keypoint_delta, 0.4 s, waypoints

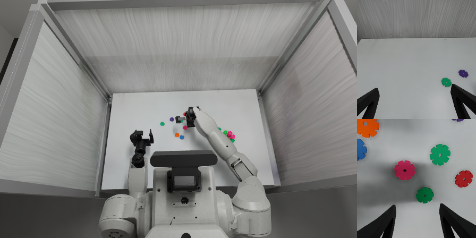R 56 1252 510, -8 99 9, -13 -10 99, 55. L -240 1151 409, -1 35 94, 100 -2 2, 89. Camera 1313, -2 92 39, 100 2 0

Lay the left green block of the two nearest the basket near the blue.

R507498525522494484514508475
